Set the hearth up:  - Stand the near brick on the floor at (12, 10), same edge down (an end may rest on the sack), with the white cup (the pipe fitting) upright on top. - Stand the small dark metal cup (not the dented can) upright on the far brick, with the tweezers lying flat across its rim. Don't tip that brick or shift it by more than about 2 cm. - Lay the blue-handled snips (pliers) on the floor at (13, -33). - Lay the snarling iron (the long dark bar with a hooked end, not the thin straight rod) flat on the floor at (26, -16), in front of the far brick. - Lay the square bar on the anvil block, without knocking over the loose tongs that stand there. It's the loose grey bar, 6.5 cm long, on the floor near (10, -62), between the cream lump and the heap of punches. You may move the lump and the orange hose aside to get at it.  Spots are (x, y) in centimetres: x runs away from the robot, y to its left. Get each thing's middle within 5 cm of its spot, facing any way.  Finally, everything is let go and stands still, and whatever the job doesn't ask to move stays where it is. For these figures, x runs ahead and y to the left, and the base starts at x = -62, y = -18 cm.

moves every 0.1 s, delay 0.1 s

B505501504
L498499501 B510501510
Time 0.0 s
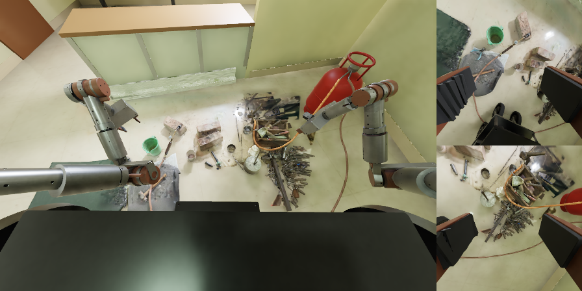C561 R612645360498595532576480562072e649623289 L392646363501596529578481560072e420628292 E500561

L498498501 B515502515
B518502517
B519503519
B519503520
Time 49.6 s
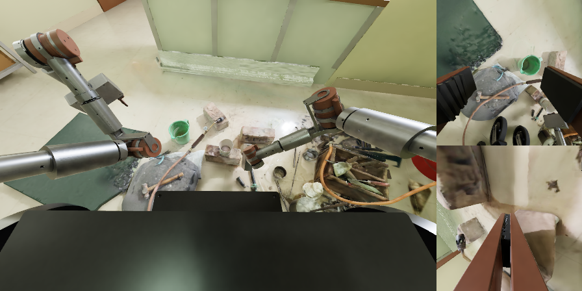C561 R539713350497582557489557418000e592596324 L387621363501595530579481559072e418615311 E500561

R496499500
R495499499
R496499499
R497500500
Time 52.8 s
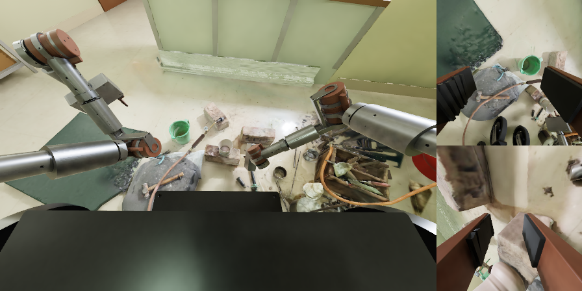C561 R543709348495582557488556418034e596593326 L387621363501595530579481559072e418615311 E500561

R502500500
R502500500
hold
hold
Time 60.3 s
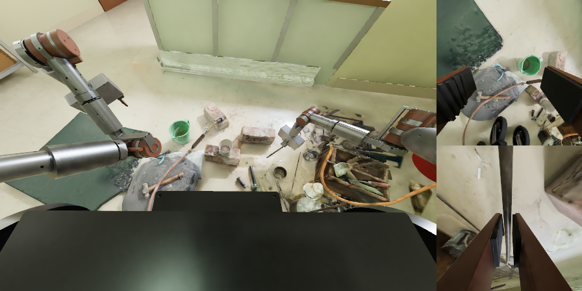C561 R611712364515598509446501584010e644606305 L387621363501595530579481559072e418615311 E500561

hold
R497500501500501500492e497502501
R490502503501506500492e489506502
R480504505502512500492e479511504
R471505505502517500492e470516504
R463506503502521500492e462519504
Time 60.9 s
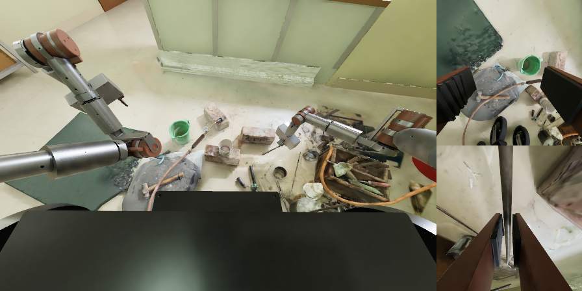C561 R605713366517598509458499591010e638608306 L387621363501595530579481559072e418615311 E500561

R457507499501523500492e456519503
R455507494500525500492e453518501
R454507488500526499492e452517499
R456506484499524499492e454514497
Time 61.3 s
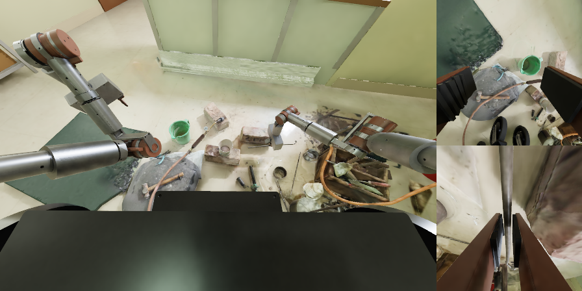C561 R588715366521598503495498600010e620616308 L387621363501595530579481559072e418615311 E500561

R459505481499522499492e459511496
R465504481499519498492e465508495
R474503484498513499492e473505496
R484501490499507500492e485503497
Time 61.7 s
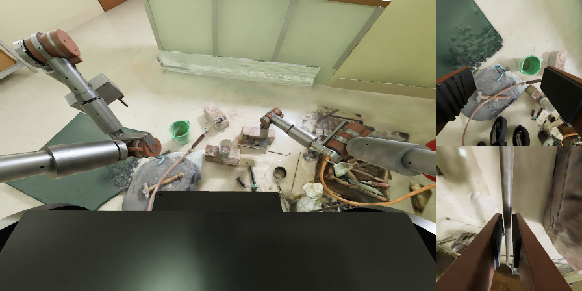C561 R573717358523597495527499596010e604620307 L387621363501595530579481559072e418615311 E500561

R494500496e494501499
hold
hold
hold
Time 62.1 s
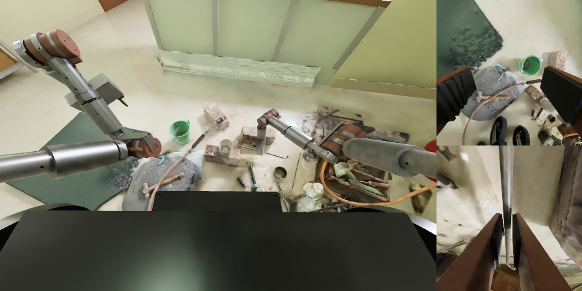C561 R570717357523597493531499595010e601621306 L387621363501595530579481559072e418615311 E500561

hold
R500506500
R500511500
R500512500
R499512500
R499512499
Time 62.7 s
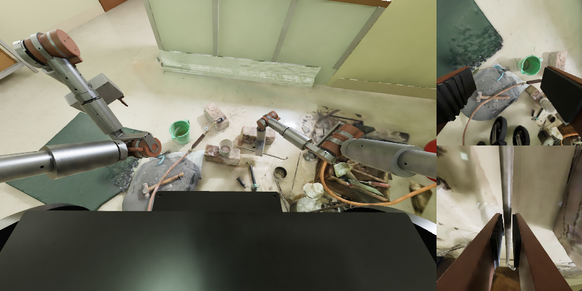C561 R570722356523597493531499595010e599621306 L387621363501595530579481559072e418615311 E500561

R500512499
R499512500
R499512500
R499510500
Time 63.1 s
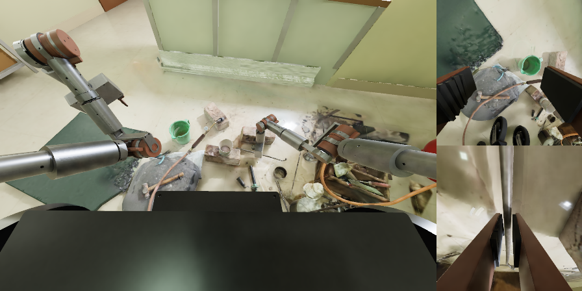C561 R571727356523597493531500595010e595621306 L387621363501595530579481559072e418615311 E500561

R499508500
R499506500
R499506499
R500503500500500500518
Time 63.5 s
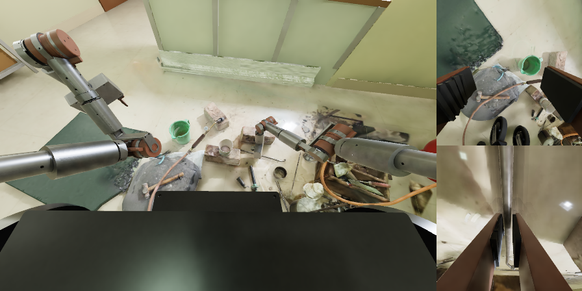C561 R570731356523597493531500595010e592620307 L387621363501595530579481559072e418615311 E500561

R500500500500500500518
R500500500500500500509
hold
hold
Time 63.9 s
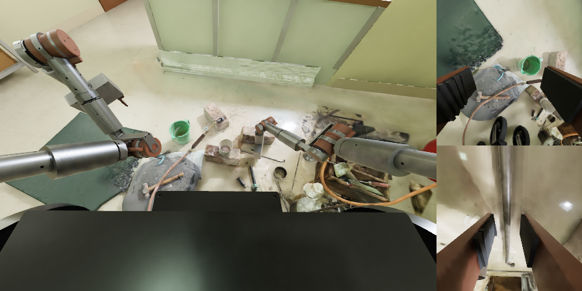C561 R570731356523597493531499595027e591620307 L387621363501595530579481559072e418615311 E500561

hold
R500496500
R500490500
R500489500
R501490500
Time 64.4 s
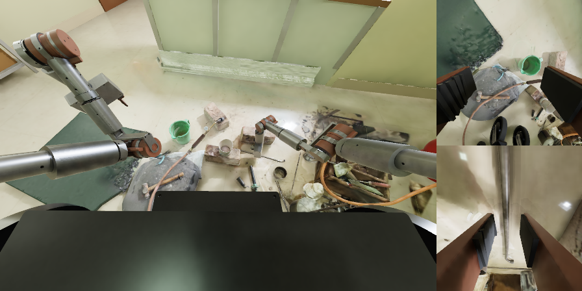C561 R570728357523597493531499595027e593620307 L387621363501595530579481559072e418615311 E500561

R501490500
R500489500
R500489500
R501489500
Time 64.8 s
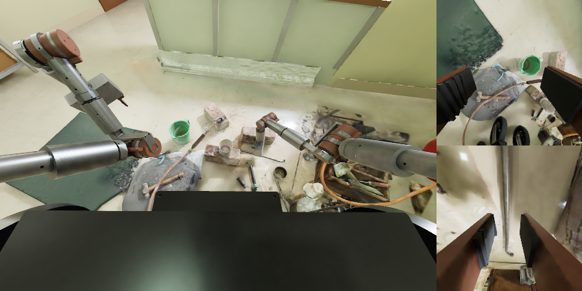C561 R570723357523597493531499595027e597621306 L387621363501595530579481559072e418615311 E500561

R501489501
R500489501
R500495500
hold
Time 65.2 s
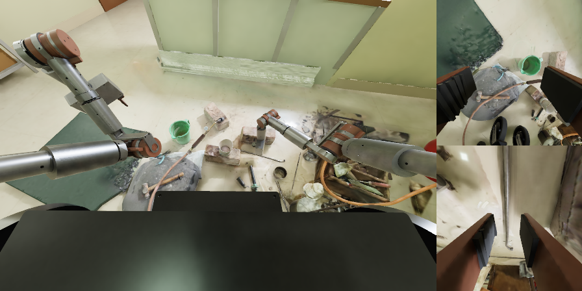C561 R570718357523597493531499595027e600621306 L387621363501595530579481559072e418615311 E500561

hold
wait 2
R504501501500501500500e504500500
R514503503503504502500e518502498
R526504505506506504500e538504493
